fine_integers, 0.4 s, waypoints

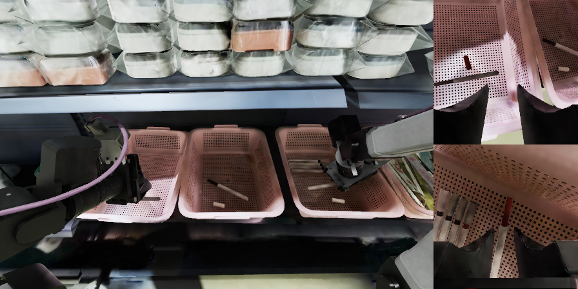R 325 -363 13, 38 -49 -79, -91 -36 -21, 27. L 242 189 120, 82 -28 -50, -22 -96 17, 38. Camera -94 5 532, 76 0 -65, -1 -100 -1
32534,-36265,1269,22736,-16531,9269,2672,24161,18864,12048,25061,-1598,14057,3812

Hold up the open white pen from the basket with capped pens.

32791,-36167,814,22834,-16544,9030,2280,23966,15486,11559,23583,-1282,13139,3776
